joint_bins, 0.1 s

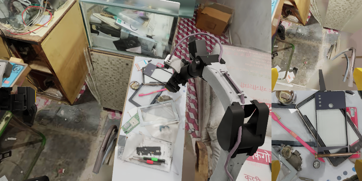R joints 8 121 101 -49 -21 -48, 475 -186 118, 28 40 -87, 86 -51 4, 94. L joints 13 76 99 -85 6 11, 269 352 332, 49 1 -87, 1 -100 0, 94. Camera 42 -14 839, 45 0 -89, 2 -100 2

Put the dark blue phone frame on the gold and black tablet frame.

128 129 129 128 128 128 255 128 128 128 128 128 128 255
